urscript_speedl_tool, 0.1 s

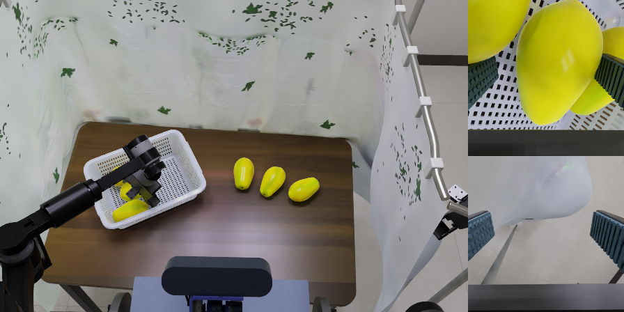R 485 1000 471, 3 95 30, 79 -20 58, 84. L -321 1395 746, -33 90 30, -69 -45 57, 84. Camera 1434, 0 85 53, 100 0 0

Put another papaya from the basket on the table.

speedl(in_tool([0.000, 0.000, 0.000, 0.00, 0.00, 0.00]), a=5) # right
rq_move(0) # right
speedl(in_tool([0.007, 0.005, -0.020, -0.02, 0.03, -0.02]), a=5) # left
rq_move(34) # left
